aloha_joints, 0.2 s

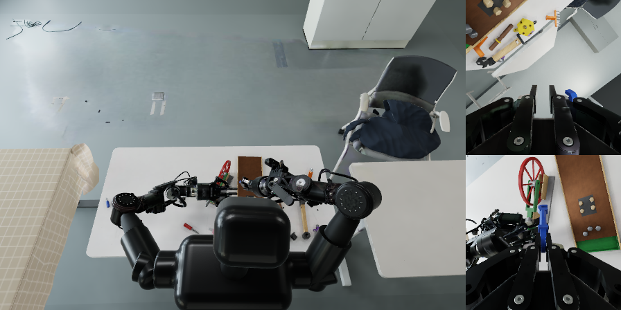R joints 144 -28 -42 115 33 -2 -24, 333 -58 300, 37 36 -85, -24 -85 -46, 9. L joints -63 30 8 -74 -31 -44 7, 363 -6 201, 12 -98 -17, 77 -2 63, 19. Camera -134 13 1267, 54 -1 -84, 1 -100 2
[-1.108, 0.527, 0.143, -1.289, -0.539, -0.771, 0.119, 0.21, 2.515, -0.492, -0.740, 2.010, 0.570, -0.033, -0.413, 0.10]

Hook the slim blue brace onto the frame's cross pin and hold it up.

[-1.093, 0.531, 0.123, -1.289, -0.536, -0.765, 0.129, 0.21, 2.481, -0.570, -0.715, 1.938, 0.762, -0.036, -0.423, 0.00]
